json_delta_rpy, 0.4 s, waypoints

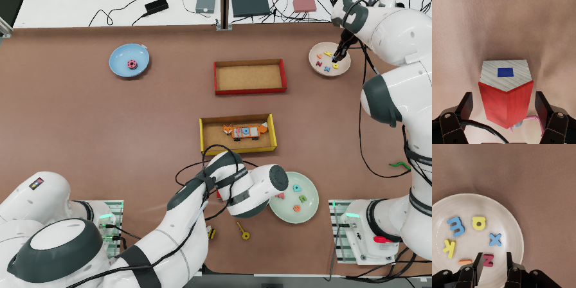R 689 -505 96, 0 0 -100, -92 39 0, 34. L 103 7 33, 2 38 -93, -100 5 0, 76. Camera -12 26 938, 33 2 -94, -1 -100 -2

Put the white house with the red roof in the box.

{"right": {"position": {"x": 0.3, "y": -1.0, "z": -3.1}, "rotation": {"roll": -0.2, "pitch": 0.1, "yaw": 0.1}, "grip": 0.40}, "left": {"position": {"x": -1.2, "y": 0.4, "z": 1.6}, "rotation": {"roll": 0.1, "pitch": 0.1, "yaw": 0.1}, "grip": 0.82}}
